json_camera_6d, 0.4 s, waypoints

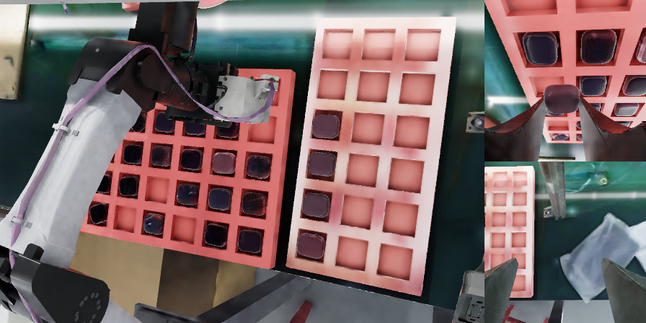R 236 81 347, 33 -78 52, 91 13 -39, 87. L -64 -101 739, 41 3 91, -14 99 3, 34. Camera 723, -40 -5 -92
{"right": {"position": [0.236, 0.081, 0.347], "rotation": [-0.238, -0.607, -0.758, 0.912, 0.128, -0.389], "gripper": 0.087}, "left": {"position": [-0.064, -0.101, 0.739], "rotation": [0.903, 0.145, -0.405, -0.144, 0.989, 0.033], "gripper": 0.034}}

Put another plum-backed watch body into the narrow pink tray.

{"right": {"position": [0.236, 0.081, 0.347], "rotation": [-0.239, -0.607, -0.758, 0.912, 0.128, -0.390], "gripper": 0.087}, "left": {"position": [0.033, 0.011, 0.673], "rotation": [0.894, 0.128, -0.429, -0.113, 0.992, 0.059], "gripper": 0.023}}
